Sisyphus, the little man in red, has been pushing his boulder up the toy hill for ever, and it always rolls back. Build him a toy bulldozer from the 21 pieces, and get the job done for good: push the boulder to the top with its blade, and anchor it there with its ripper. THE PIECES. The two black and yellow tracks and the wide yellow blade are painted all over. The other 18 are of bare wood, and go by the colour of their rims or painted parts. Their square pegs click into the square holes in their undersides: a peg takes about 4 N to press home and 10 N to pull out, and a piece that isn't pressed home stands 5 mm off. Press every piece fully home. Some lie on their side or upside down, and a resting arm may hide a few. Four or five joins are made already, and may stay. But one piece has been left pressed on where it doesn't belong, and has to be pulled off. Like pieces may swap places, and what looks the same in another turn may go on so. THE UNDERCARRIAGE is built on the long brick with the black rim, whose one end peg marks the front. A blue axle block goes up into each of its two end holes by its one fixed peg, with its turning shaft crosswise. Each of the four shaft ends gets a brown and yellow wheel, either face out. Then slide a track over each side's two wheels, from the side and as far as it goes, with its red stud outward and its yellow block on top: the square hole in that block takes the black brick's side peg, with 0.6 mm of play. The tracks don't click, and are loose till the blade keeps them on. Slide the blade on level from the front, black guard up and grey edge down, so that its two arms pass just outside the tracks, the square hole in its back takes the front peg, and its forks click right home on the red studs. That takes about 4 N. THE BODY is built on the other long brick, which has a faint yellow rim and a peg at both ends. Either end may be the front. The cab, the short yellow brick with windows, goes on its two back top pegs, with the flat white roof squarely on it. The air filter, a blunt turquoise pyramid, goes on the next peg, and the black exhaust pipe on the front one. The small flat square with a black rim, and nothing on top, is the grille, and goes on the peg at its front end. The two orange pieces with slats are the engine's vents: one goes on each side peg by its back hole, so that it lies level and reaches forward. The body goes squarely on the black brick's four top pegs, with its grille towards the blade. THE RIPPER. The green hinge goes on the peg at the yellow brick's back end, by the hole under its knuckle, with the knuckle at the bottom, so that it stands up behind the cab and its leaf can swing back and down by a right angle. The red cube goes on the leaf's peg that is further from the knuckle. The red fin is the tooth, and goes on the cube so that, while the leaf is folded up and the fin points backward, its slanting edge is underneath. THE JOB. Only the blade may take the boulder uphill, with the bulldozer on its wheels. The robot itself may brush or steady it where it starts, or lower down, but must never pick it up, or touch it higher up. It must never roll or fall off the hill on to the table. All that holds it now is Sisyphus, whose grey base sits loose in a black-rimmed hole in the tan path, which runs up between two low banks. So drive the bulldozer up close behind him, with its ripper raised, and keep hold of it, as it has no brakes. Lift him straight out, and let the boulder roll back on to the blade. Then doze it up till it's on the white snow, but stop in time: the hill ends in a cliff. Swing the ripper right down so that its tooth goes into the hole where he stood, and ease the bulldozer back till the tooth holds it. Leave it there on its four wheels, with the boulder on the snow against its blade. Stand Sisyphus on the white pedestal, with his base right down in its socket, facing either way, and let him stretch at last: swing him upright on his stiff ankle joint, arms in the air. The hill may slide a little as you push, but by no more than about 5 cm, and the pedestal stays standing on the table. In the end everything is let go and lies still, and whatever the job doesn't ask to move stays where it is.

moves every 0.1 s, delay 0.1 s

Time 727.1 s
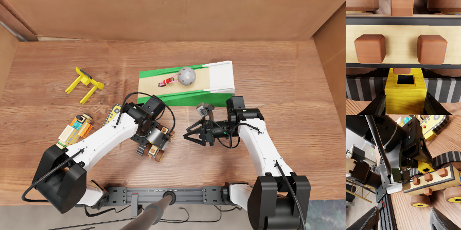C571 R508670294407537497527572564043 L471699299500600499453499412032

L503498502
L503498502
L503498502
L503498502
L503498502
L503498502
L503498502
L503498502
L503498502
L502498502
L502498501
L502498501
L504496502
L506494503500499499490
L505495503
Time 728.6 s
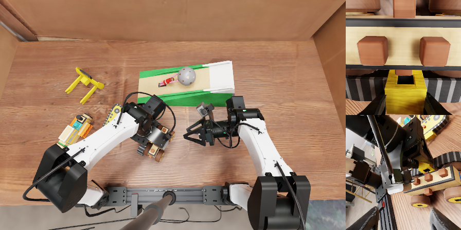C571 R508670294407537498527572565043 L472698299500600499452499412032

L503496502
L499499499
L498500498
L498500498
